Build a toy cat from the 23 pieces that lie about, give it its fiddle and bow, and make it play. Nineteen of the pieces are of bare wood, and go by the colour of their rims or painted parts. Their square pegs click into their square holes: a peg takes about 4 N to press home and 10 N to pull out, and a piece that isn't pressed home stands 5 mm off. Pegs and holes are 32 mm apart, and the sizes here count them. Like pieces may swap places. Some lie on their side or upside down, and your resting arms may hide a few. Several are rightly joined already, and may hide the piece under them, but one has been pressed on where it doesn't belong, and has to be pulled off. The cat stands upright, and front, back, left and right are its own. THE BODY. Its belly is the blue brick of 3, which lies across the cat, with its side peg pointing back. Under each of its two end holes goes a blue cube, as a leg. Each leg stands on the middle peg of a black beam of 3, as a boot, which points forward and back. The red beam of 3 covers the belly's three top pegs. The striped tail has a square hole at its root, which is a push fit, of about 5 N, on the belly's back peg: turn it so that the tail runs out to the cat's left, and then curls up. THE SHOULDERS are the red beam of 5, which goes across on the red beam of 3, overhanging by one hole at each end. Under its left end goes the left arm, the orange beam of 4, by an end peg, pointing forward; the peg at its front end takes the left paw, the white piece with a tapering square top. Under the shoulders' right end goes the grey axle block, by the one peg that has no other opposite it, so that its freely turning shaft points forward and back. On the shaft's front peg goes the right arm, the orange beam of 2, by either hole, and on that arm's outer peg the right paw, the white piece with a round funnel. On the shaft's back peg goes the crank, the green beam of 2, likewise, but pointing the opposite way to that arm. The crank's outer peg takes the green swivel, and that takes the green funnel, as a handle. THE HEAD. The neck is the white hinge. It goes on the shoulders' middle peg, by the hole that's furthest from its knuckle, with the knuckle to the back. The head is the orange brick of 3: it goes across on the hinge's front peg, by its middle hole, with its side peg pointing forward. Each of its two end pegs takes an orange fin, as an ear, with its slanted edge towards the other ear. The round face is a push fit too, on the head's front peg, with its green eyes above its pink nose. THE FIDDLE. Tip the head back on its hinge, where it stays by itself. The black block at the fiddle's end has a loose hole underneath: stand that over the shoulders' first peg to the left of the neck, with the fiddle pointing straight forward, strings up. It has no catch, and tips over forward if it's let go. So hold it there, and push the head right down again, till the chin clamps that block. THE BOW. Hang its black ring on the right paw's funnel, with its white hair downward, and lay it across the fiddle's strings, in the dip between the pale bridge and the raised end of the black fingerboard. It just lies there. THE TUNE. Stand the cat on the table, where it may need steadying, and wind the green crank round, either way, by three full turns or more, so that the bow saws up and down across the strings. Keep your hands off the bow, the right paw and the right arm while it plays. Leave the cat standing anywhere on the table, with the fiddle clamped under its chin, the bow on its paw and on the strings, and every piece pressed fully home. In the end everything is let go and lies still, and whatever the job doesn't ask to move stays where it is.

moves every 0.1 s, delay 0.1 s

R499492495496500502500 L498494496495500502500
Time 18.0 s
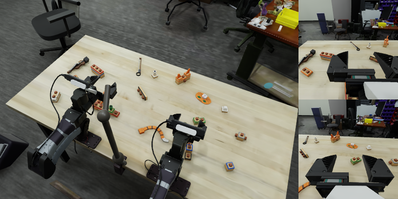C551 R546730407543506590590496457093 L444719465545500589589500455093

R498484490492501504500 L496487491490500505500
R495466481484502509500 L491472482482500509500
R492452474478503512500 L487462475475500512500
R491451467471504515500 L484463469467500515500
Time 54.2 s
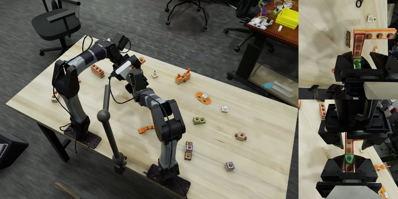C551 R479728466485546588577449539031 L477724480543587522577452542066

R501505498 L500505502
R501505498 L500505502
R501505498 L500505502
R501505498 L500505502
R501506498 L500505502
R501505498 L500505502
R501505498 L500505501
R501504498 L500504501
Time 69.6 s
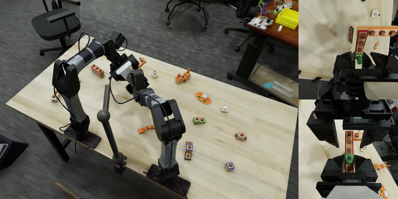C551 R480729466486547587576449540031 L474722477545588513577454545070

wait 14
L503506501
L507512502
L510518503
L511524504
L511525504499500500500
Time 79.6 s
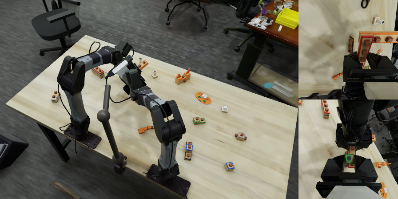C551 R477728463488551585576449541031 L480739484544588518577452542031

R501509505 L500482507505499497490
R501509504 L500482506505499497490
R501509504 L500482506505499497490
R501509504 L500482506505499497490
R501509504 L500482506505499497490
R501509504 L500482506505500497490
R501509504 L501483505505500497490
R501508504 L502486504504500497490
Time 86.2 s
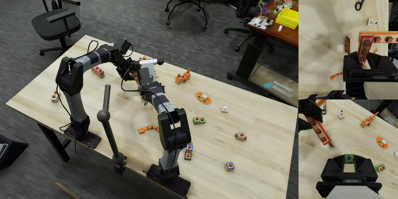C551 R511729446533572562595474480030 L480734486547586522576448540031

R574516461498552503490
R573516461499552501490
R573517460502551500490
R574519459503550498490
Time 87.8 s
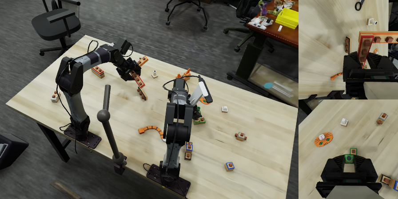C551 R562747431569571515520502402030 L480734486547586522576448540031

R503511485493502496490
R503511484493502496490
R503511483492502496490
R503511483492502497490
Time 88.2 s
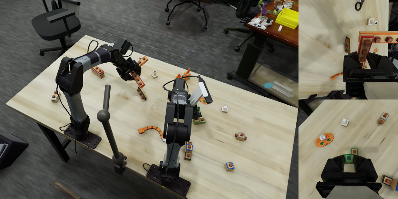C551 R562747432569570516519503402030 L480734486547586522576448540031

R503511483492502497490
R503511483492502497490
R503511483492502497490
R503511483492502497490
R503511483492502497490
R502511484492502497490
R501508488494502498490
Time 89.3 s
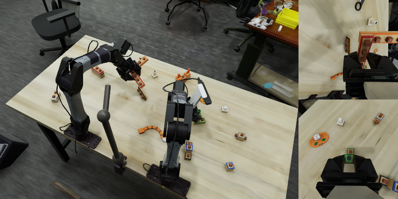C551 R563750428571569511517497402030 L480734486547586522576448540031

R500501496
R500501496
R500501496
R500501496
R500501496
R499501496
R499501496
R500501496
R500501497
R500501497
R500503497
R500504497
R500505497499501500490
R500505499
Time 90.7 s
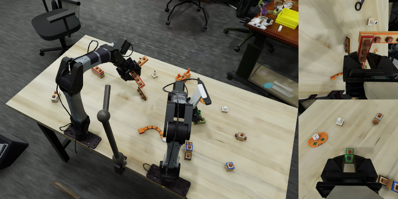C551 R563750428572569510517496402030 L480734486547586522576448540031

R500506500500502499490
R500506500
R500505500
R500504501
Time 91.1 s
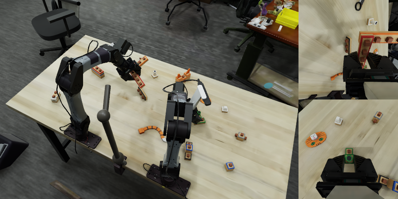C551 R564752427572569508516495401030 L480734486547586522576448540031

R500502502
R500502502
hold
hold
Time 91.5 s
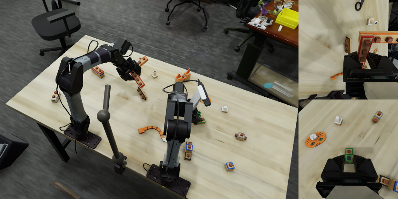C551 R564752427572569508515496401031 L480734486547586522576448540031

hold
R499502501
R499503501
R499504502499500499490
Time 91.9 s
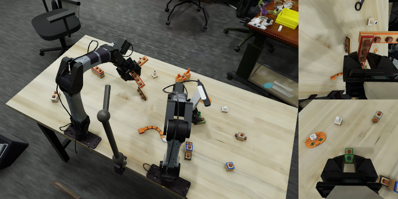C551 R564753427572569508515496401031 L480734486547586522576448540031

R499504502
R499504502
R498505502499500501490
R497507502
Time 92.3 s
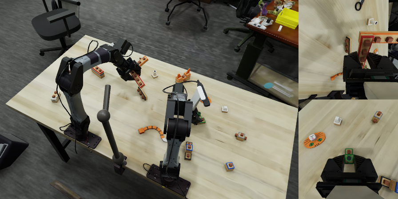C551 R564754427574567507514495401031 L480734486547586522576448540031

R497509502498500502490
R496509502497499502490
R496509502497499503490
R495509501498499504490
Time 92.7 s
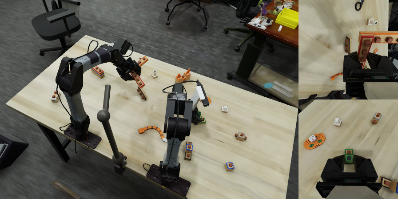C551 R565754428575566506513494401031 L480734486547586522576448540031

R495509501498499504490
R494509501498499505490
R494509501498498505490
R494509501498498505490
R494509501498498505490
R494509501498498505490
R494509501498498505490
R494509501498498505490
R494509501498498505490
R494509501498498505490
R494509501498498504490
R496502501499499503490
R498495501499500501490
R498489501500500500490
R500483501501501499490
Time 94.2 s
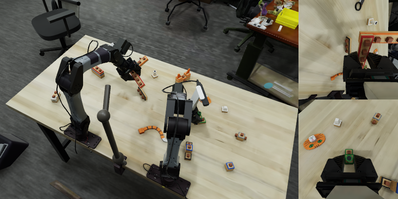C551 R565754428575566506513494401031 L480734486547586522576448540031

R500484501
R501485502503501498490
R500488503504500499490
R500490504504500500490
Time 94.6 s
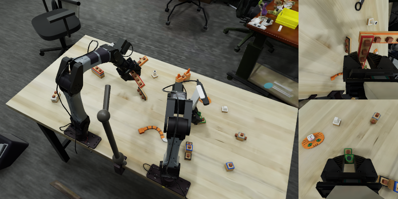C551 R565753427574567504513491401031 L480734486547586522576448540031

R500491504505500500490
R500493504504499500490
R499494503504499501490
R499495503504499501490
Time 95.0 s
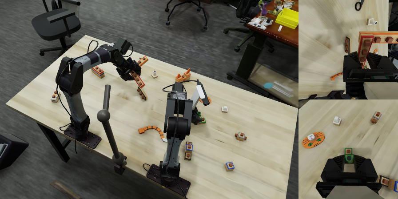C551 R564754427574567505514492401031 L480734486547586522576448540031

R499494501503499501490
R501492501503500499490
R502490501503500498490
R503489501503500498490
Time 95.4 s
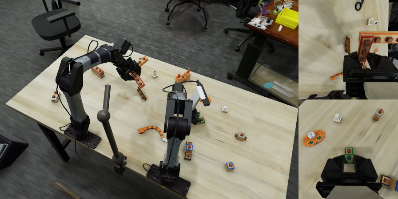C551 R563755428572569506515493401031 L480734486547586522576448540031

R503489501503500498490
R503489501503500497490
R502489501503500497490
R503489501503500497490
R503489501503501497490
R504489501503501497490
R504489501503501497490
R504489500503501497490
R503489501503500497490
R503489501503500497490
R504489500503501497490
R504489500503501497490
R504489501503501497490
R503489501503500497490
R504489501503500497490
R504489501503501497490
R504489500503501497490
R503489501503500497490
R503489501503500497490
R503489501503501497490
R504488500503501497490
R503484500503501498490
R501481500502501498490
R500477501501500499490
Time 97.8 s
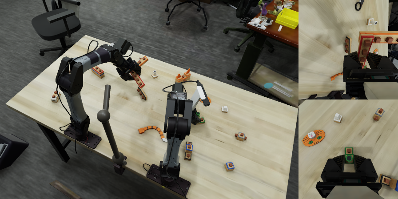C551 R563755428571570506515493401031 L480734486547586522576448540031

R500472502
R500474503503500498490
R501478503504500498490
R501483503505500497490
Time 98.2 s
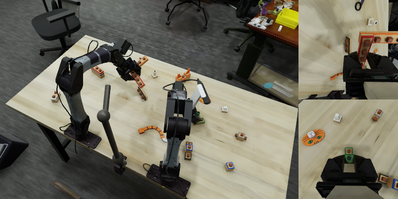C551 R563753427571571504515490402031 L480734486547586522576448540031

R501486504506499497490
R501488504506499496490
R501490503506498496490
R501490503506498496490
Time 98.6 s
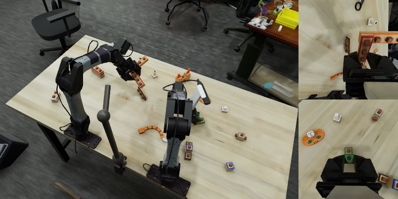C551 R563754427571571505515491402031 L480734486547586522576448540031

R502488504506498496490
R502485505506499496490
R502485505505499496490
R502485504505499496490
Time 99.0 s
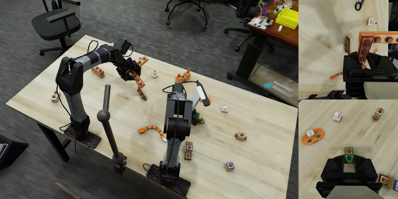C551 R562755427571570506516492402031 L480734486547586522576448540031

R502486503505499496490
R501486503504499496490
R502485503504499496490
R502485503504500496490
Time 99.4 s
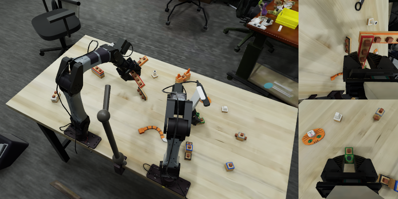C551 R562755427571570507517493402031 L480734486547586522576448540031

R502485503504500496490
R502485503504500496490
R502485503504500496490
R502485503504500496490
R502486503504500497490
R503488502503500497490
R503492501502500497490
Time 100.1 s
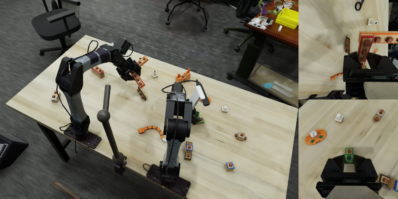C551 R562753428572569509517495402031 L480734486547586522576448540031

R503496500
R503496499
R502497499
R502497498
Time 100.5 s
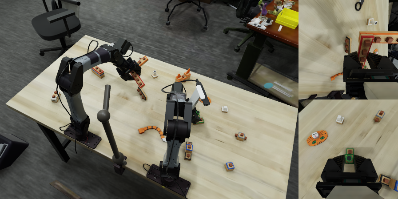C551 R562753428572569510517496402031 L480734486547586522576448540031

R502497499
R502497499
R503496499
R503496499
R502497499
R502496499
R503496499
R502497498
R502497498
R501498498
R501498499
R500498499
R500498499
R501499498
R501500498
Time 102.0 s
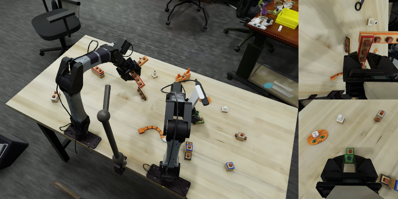C551 R561753428572569510518495402031 L480734486547586522576448540031

R502500497
R502499498
R502499498
R502498498
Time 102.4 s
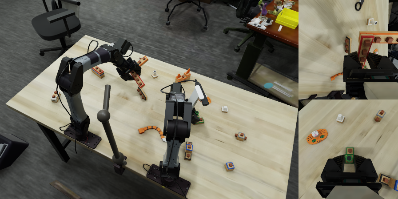C551 R561753428572569510518495402031 L480734486547586522576448540031

R502498499
R502498498
R502498498
R502498498
R502498498
R502498498
R502498499
R502499499
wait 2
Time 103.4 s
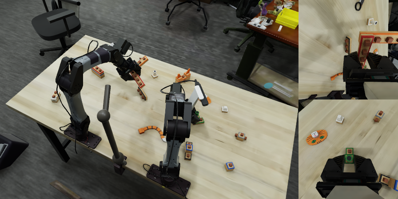C551 R562753428573568510518495402031 L480734486547586522576448540031

hold
R501500500
R501501500
R502502499
R502503500499500500490
R502504500
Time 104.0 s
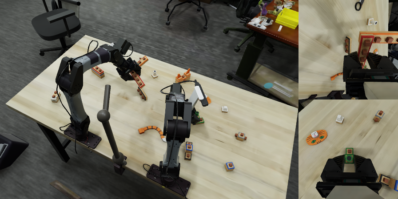C551 R562753428573568510517495402031 L480734486547586522576448540031

R502504500
R502506500498500500490
R502507499
R502507499497500500490
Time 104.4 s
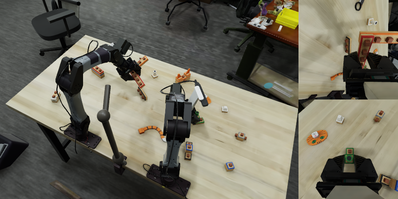C551 R562753428573567510517496402031 L480734486547586522576448540031

R502507498497500500490
R502507498497500500490
R502508498497500500490
R502508498497500500490
R502507498497500500490
R502507498496500500490
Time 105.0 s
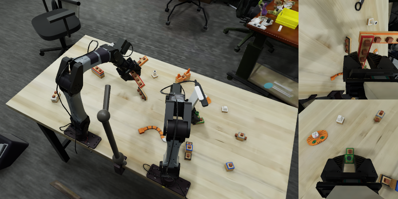C551 R562753428573567510517496402031 L480734486547586522576448540031

R502507498496500500490
R502507498496500500490
R501507498496500501490
R501507498496500501490
R501506499497500501490
R501505499
R501505499
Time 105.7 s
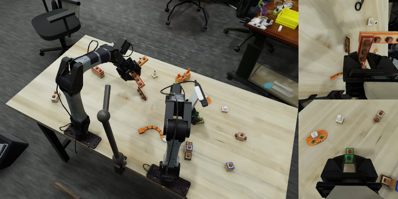C551 R562754428573567510517496402031 L480734486547586522576448540031

R500505499
R500505499
R500505500
R500505499
R500505499
R500505499
R500505499
R500505499
R500505500
R499505500
R499502502
R499499502
